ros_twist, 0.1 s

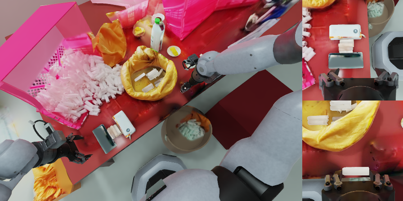R 374 -428 137, 17 -1 -99, -2 -100 0, 64. L 396 160 211, 0 -31 -95, -100 -1 0, 89. Camera 173 -32 907, 31 -23 -92, -59 -81 0

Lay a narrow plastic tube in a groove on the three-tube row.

right_twist: {linear: {x: -0.003, y: 0.064, z: 0.061}, angular: {x: 0.02, y: 0.01, z: -0.01}}
right_gripper: {position: 0.052}
left_twist: {linear: {x: 0.000, y: 0.000, z: 0.000}, angular: {x: 0.00, y: 0.00, z: 0.00}}
left_gripper: {position: 0.090}
